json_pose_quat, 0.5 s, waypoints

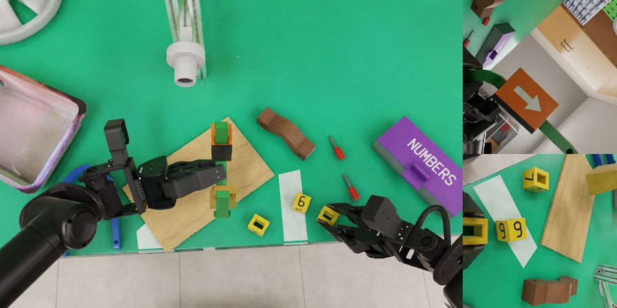R 394 -203 24, 44 64 -63, 83 -56 1, 30. L 461 18 161, 15 -98 13, -69 -1 72, 12. Camera 207 4 978, 33 -1 -94, -4 -100 0
{"right": {"position": [0.394, -0.203, 0.024], "rotation": [0.200, -0.796, -0.424, -0.383], "gripper": 0.030}, "left": {"position": [0.461, 0.018, 0.161], "rotation": [0.677, 0.628, -0.196, 0.330], "gripper": 0.012}}

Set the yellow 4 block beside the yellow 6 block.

{"right": {"position": [0.394, -0.203, 0.023], "rotation": [0.202, -0.795, -0.427, -0.382], "gripper": 0.047}, "left": {"position": [0.460, 0.017, 0.161], "rotation": [0.677, 0.628, -0.197, 0.329], "gripper": 0.000}}
